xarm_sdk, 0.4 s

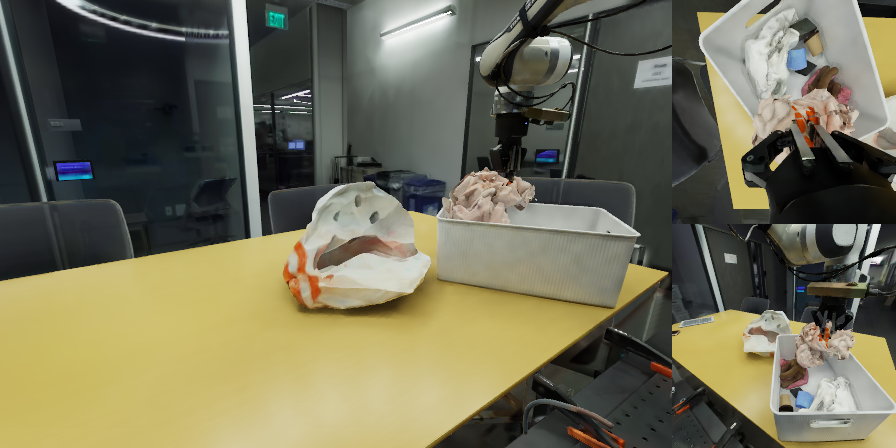R 557 -226 227, -3 1 -100, -11 99 2, 19. Camera 2 560 341, 86 -45 -25, -46 -89 -1
arm.set_servo_cartesian([557.0, -226.4, 226.8, 179.1, -1.4, -173.6])
arm.set_gripper_position(193)

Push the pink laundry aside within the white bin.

arm.set_servo_cartesian([564.9, -225.1, 165.8, 179.9, -0.1, -171.6])
arm.set_gripper_position(0)
